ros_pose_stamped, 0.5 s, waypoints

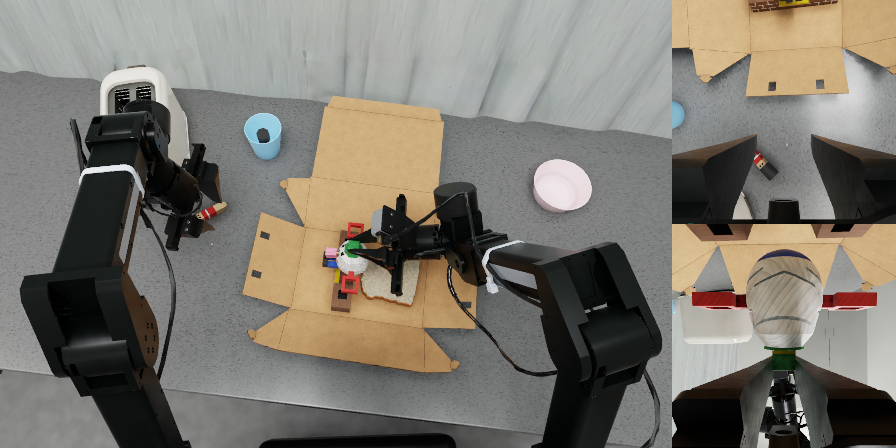R 367 6 149, 10 93 -36, -99 12 3, 18. L 410 240 195, 3 -31 -95, -98 19 -10, 46. Camera 60 52 956, 40 -2 -92, -2 -100 1
right_pose: {position: {x: 0.3675, y: 0.0057, z: 0.1492}, orientation: {x: -0.538, y: 0.624, z: 0.385, w: 0.415}}
right_gripper: {position: 0.0176}
left_pose: {position: {x: 0.4096, y: 0.2399, z: 0.1952}, orientation: {x: 0.621, y: -0.768, z: 0.131, w: 0.084}}
left_gripper: {position: 0.0464}

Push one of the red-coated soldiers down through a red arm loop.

right_pose: {position: {x: 0.3656, y: 0.0157, z: 0.1151}, orientation: {x: -0.538, y: 0.623, z: 0.371, w: 0.430}}
right_gripper: {position: 0.0000}
left_pose: {position: {x: 0.4482, y: 0.3247, z: 0.1038}, orientation: {x: 0.816, y: -0.538, z: 0.189, w: 0.097}}
left_gripper: {position: 0.0459}
